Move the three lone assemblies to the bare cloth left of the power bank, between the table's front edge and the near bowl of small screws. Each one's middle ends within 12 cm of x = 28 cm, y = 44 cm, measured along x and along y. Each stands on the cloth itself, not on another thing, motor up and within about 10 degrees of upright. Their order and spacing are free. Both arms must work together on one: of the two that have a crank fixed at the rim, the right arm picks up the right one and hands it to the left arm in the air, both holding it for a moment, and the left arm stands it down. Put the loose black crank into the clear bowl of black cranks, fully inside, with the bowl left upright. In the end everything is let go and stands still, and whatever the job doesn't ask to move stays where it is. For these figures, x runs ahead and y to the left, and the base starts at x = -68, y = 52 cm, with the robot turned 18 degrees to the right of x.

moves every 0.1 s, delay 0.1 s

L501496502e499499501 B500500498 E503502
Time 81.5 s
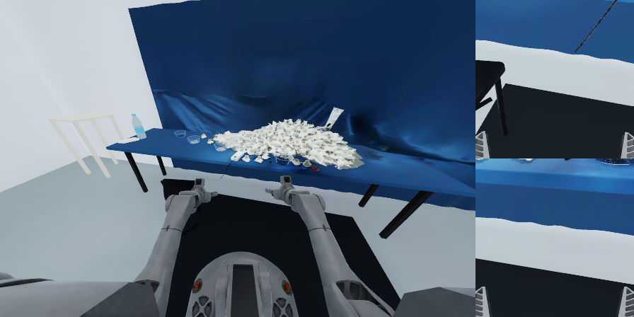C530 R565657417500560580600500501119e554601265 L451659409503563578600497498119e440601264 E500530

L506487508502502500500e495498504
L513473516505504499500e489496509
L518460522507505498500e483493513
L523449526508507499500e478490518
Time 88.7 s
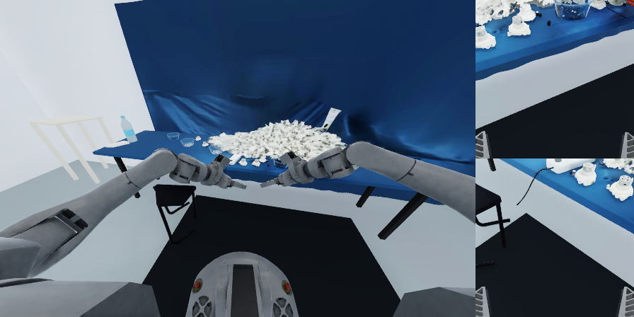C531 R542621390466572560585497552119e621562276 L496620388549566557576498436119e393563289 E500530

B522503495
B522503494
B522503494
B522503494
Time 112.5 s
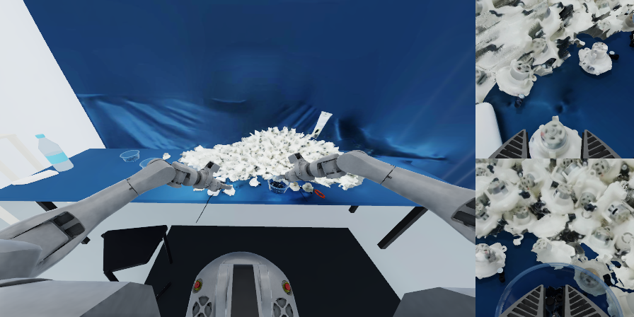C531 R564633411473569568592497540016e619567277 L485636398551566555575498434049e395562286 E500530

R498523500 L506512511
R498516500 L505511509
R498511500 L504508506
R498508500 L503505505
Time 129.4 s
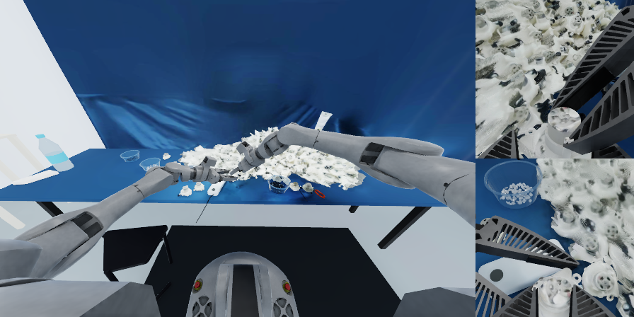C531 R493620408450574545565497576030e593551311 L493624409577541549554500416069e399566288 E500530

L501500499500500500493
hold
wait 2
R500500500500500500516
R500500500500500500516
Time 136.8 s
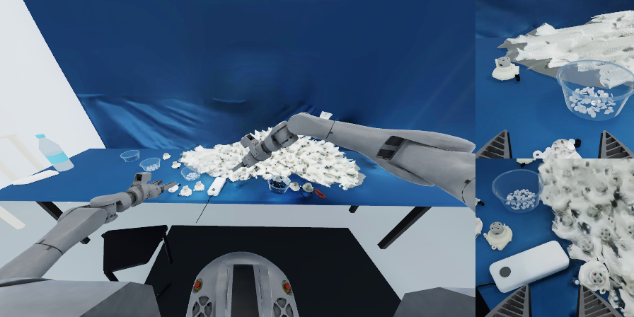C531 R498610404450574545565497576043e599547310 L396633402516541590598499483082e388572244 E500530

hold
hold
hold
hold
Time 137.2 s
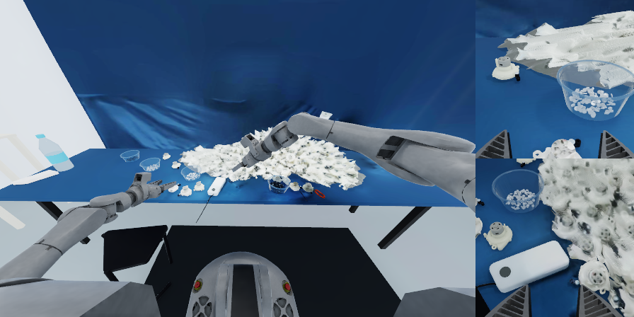C531 R498610404450574545565497576043e599547310 L396633402516541590598499483082e388572244 E500530

hold
hold
hold
hold
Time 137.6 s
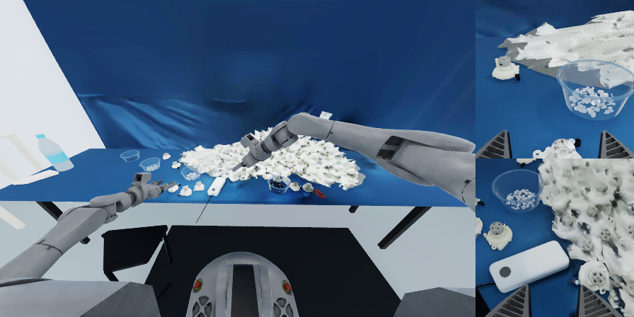C531 R498610404450574545565497576043e599547310 L396633402516542590598499483082e388572244 E500530

hold
hold
hold
hold
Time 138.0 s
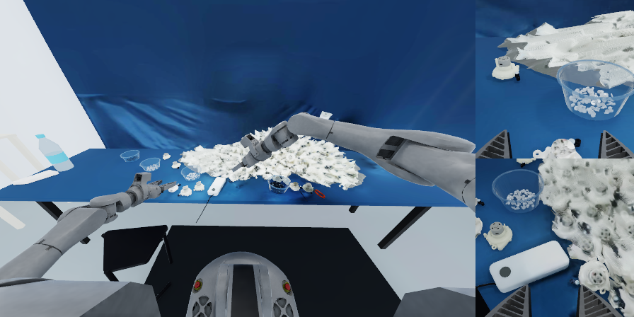C531 R498610404450574545565497576043e599547310 L396633402516542590598499483082e388572244 E500530

done
